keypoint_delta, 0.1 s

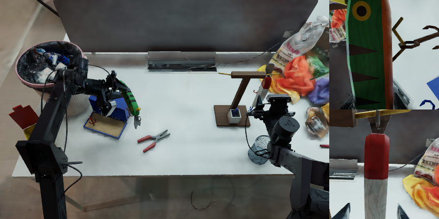R 396 687 529, 1 4 100, 100 1 -1, 44. L -149 659 536, 81 53 25, -52 85 -11, 35. Camera 867, 1 82 57, 100 -1 0

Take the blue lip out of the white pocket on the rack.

R487500477513506500492504499 L500500500519470503482530496
